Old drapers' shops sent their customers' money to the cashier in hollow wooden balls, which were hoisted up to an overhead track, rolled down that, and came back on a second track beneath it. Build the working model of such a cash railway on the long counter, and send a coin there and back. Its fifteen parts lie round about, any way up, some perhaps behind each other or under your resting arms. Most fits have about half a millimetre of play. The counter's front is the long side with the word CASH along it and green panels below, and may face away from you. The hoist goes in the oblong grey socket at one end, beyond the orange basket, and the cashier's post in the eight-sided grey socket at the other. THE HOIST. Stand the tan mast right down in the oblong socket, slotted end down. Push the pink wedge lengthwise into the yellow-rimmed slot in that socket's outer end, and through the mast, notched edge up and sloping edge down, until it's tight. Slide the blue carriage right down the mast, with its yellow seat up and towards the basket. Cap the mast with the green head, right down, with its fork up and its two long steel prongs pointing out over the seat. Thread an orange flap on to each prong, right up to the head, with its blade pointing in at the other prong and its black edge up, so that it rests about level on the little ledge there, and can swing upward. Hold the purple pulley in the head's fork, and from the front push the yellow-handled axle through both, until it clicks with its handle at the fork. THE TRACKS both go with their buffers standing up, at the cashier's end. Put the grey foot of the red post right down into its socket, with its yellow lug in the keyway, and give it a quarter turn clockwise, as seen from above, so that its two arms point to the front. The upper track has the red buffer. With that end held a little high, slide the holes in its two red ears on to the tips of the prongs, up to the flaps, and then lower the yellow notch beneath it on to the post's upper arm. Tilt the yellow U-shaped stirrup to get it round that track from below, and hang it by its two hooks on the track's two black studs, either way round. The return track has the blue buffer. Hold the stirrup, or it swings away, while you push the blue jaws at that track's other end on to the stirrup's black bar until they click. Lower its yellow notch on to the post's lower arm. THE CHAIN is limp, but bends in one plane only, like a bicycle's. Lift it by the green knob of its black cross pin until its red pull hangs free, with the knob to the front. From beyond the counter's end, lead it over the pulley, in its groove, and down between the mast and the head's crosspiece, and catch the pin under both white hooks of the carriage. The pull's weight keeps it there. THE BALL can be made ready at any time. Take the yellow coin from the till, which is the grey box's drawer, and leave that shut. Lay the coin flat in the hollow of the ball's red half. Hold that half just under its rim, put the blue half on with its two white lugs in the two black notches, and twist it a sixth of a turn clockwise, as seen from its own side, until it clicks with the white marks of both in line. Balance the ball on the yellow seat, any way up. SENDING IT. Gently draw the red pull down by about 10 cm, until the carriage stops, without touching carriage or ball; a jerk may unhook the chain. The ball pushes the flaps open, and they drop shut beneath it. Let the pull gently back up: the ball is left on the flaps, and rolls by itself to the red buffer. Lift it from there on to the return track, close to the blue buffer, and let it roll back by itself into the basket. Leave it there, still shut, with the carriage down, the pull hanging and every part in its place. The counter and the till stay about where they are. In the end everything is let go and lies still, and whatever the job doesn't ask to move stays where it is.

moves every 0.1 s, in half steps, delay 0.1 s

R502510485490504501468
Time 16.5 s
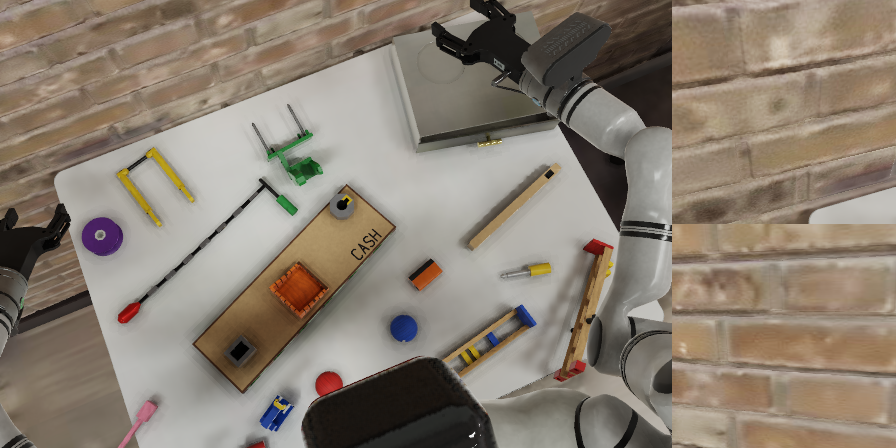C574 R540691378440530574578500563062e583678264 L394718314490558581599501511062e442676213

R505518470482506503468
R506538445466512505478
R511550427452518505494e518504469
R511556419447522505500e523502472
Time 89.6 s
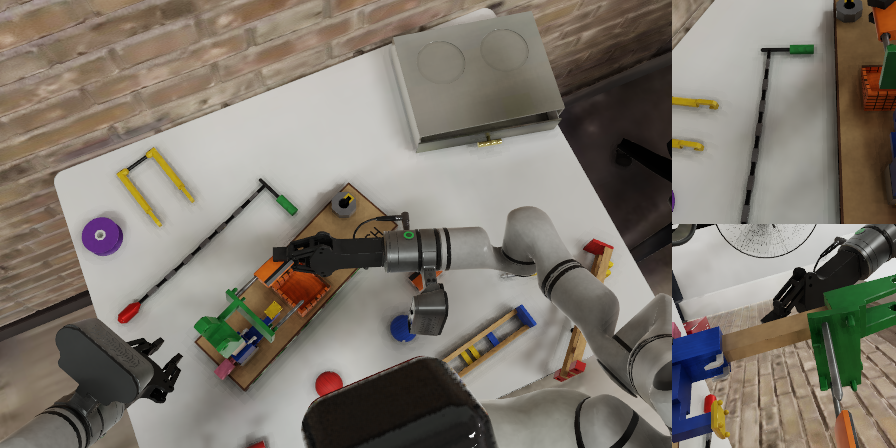C574 R479708295400501494498403524010e586678263 L446714265523587544578511438025e431667182

R490498489e511496502
R492498490e513496506
R495500497
R493498493
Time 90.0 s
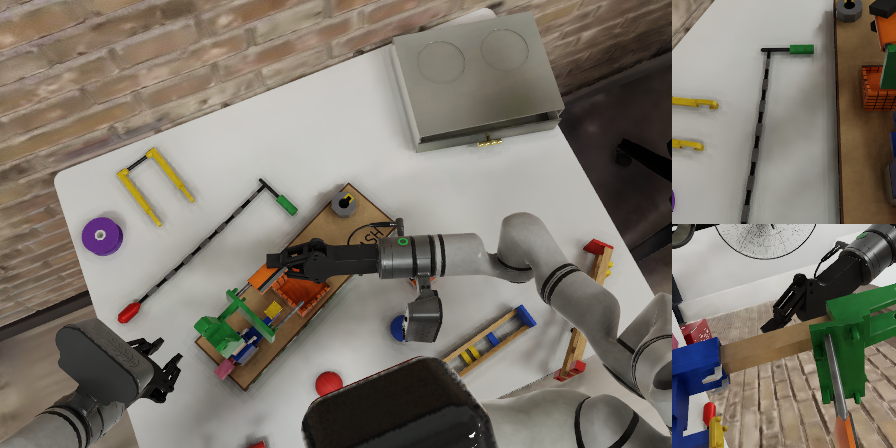C574 R478707293400501493498403525010e587678263 L446714265523587544578511438025e431667182

R493498493
R492498490
R492498490
R492498490
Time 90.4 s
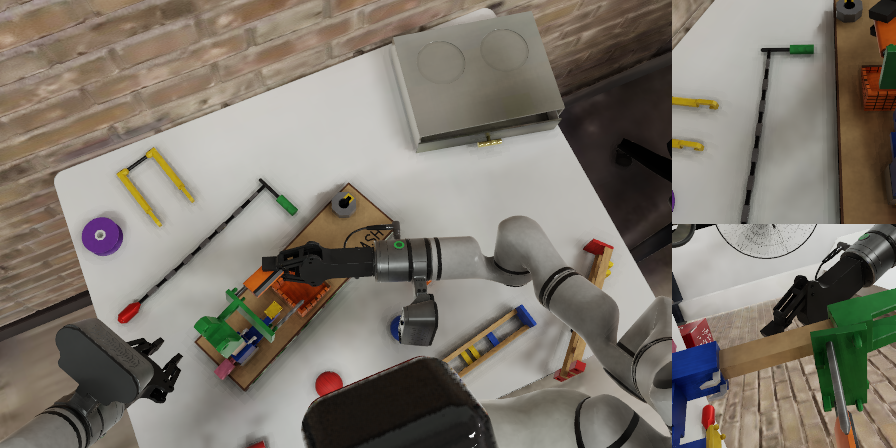C574 R476707291400501494498403524010e587678262 L446714265523587544578511438025e431667182

R492498490e508496505
R490498489e510496506
R493500496
R493498493
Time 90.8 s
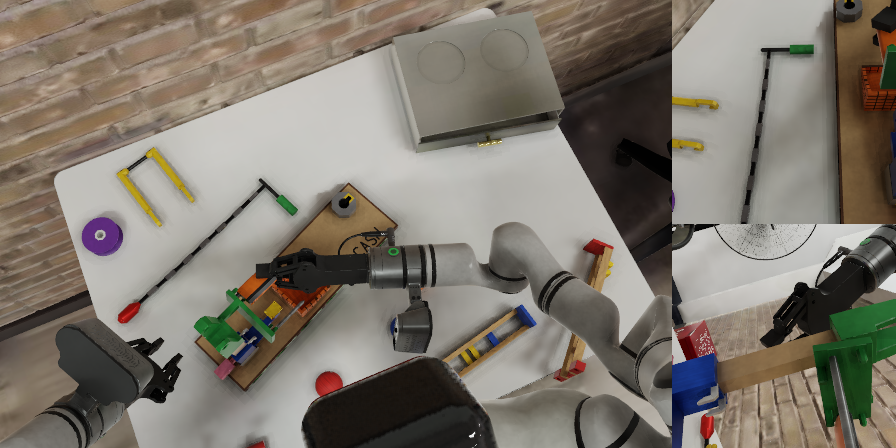C574 R474707289400501494498403525010e588678262 L446714265523587544578511438025e431667182

R492498490
R492498490
R493498493
R496498495
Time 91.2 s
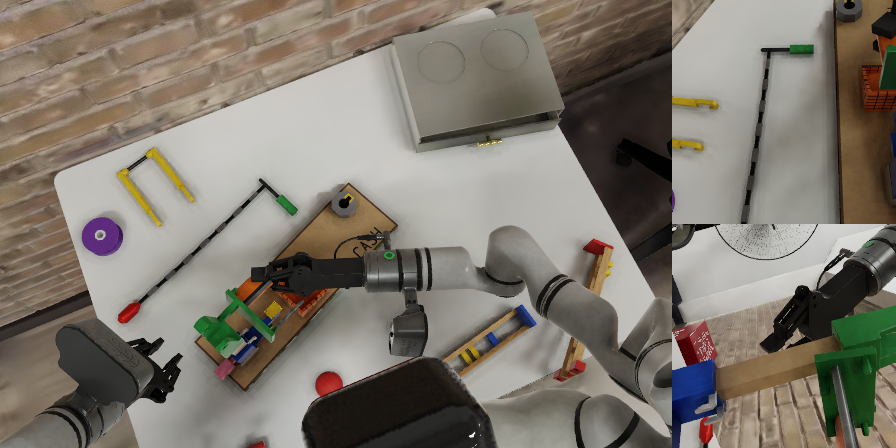C574 R473706288400501494498403524010e588678261 L446714265523587544578511438025e431667182

Re507496507
Re506496509
hold
hold
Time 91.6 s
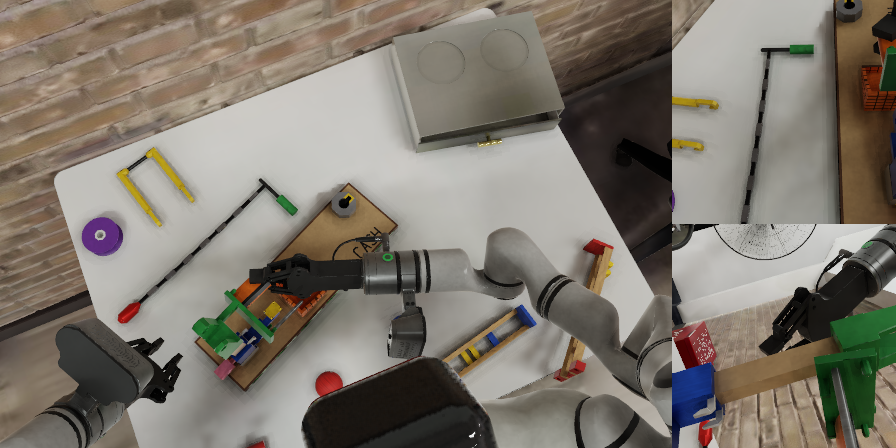C574 R473706288400501494498403525010e589677262 L446714265523587544578511438025e431667182

hold
R500500500500500500514
R500500500500500500513
R500500500500500500511
hold
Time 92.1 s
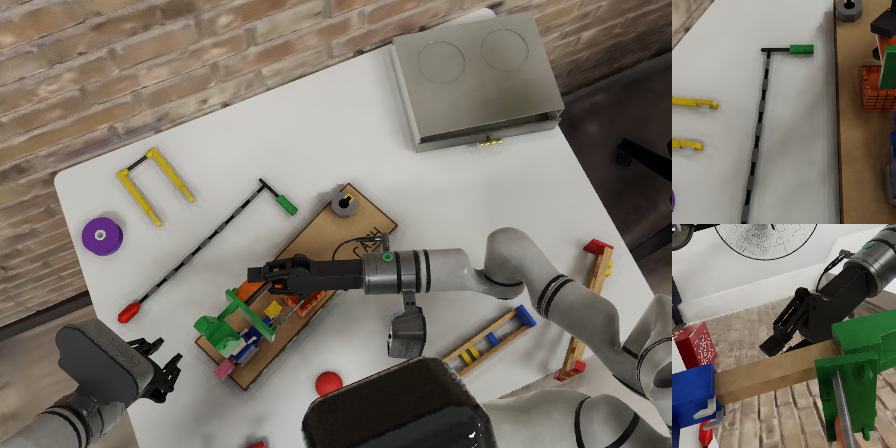C574 R473706287400501494498403525021e589677262 L446714265523587544578511438025e431667182

hold
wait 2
R514500500
R529500502
R549500505498500499522
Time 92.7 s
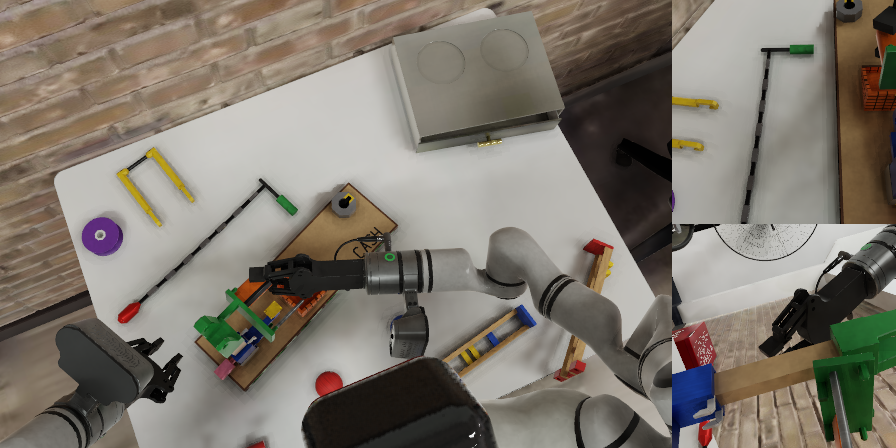C574 R474706287400501493498403524022e590677262 L446714265523587544578511438025e431667182

R560500507498500499522
R574500518488498485515
R584500525475496472500
R587514524469490459500
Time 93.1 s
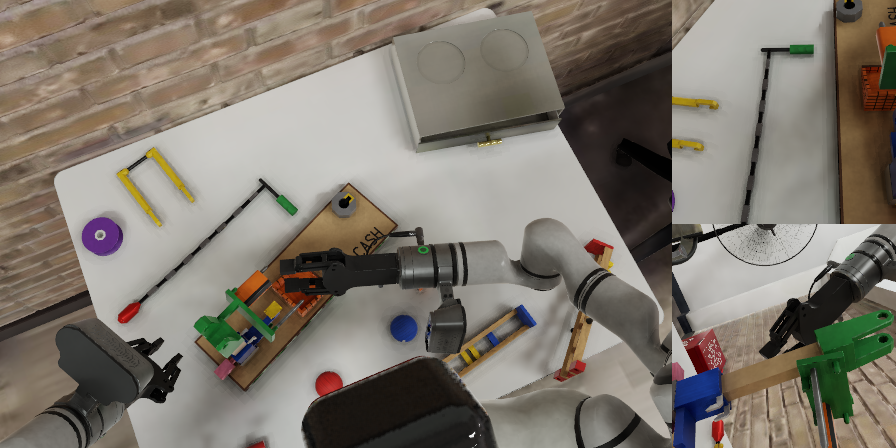C574 R486705289401506491492406532043e599672264 L446714265523587544578511438025e431667182

R585524516463486453500
R577524513468482449500
R572526510470480446500
R566526511478480441500
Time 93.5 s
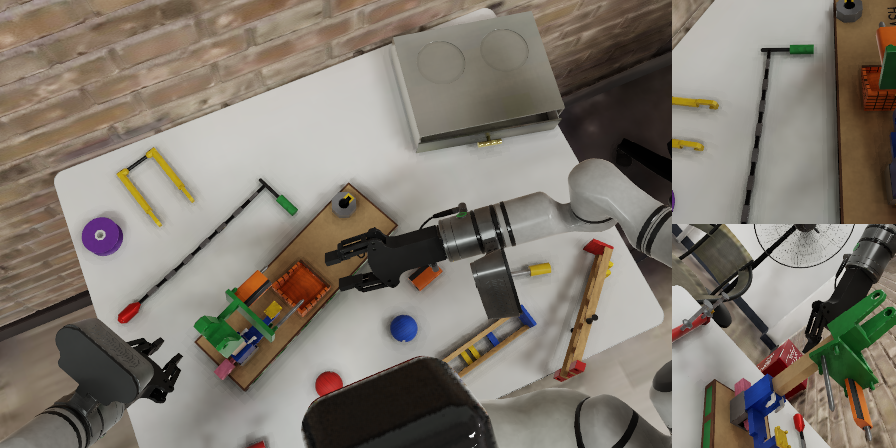C574 R502709291409534476458427554043e611654279 L446714265523587544578511438025e431667182

R567524510483480437500
R568520512494484435500
R565516517502488433500e459400564
R563512523512496436500e461406546
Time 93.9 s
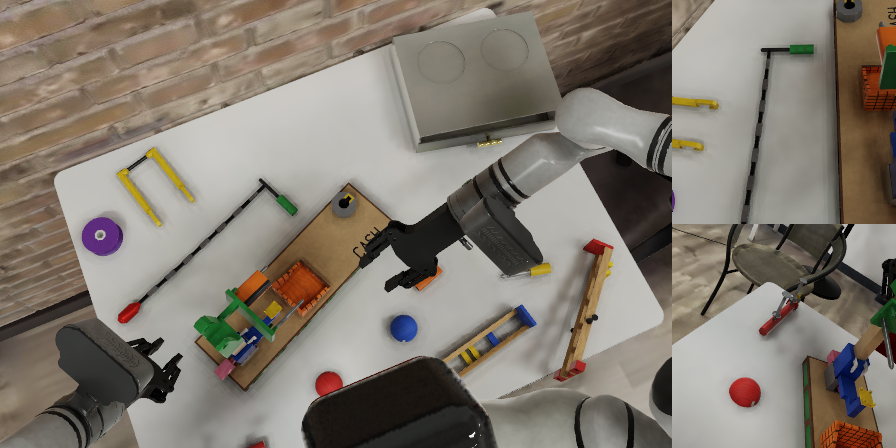C574 R516714292437566460426463556043e607633297 L446714265523587544578511438025e431667182

R562510525520500442500
R562512532525508449500
R557512541528514456500
R554522539527520461500
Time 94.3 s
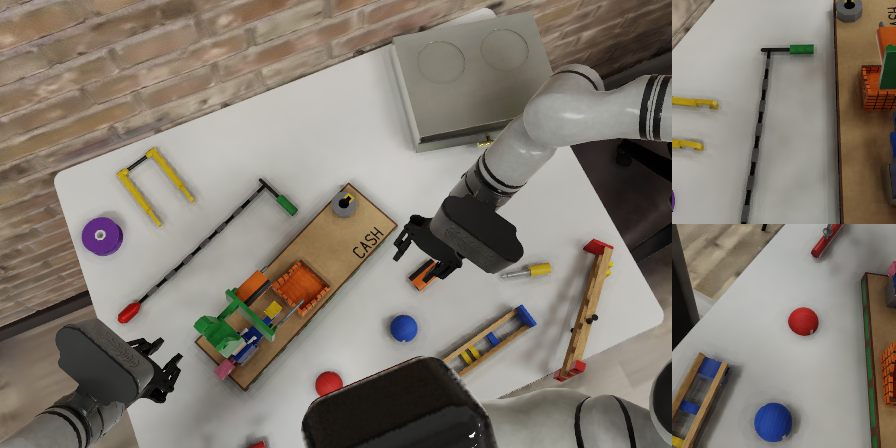C574 R529718296468590472419490558043e599616305 L446714265523587544578511438025e431667182

R546528536528524463500
R537544528527524465500e448510519
R528558523527522465500e438550523
R517556506515512476500
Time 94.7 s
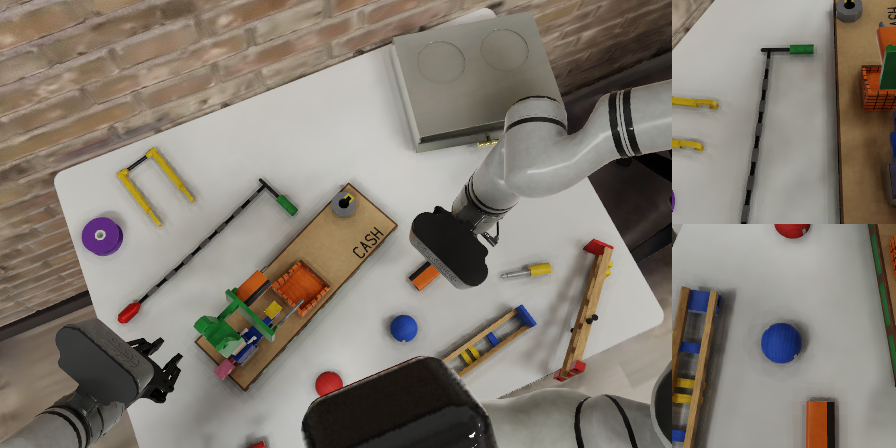C574 R540725303492599494432499573043e590610308 L446714265523587544578511438025e431667182

R507544497507502488500
R503522499503504495500e497536501
R500508496e508524498
hold
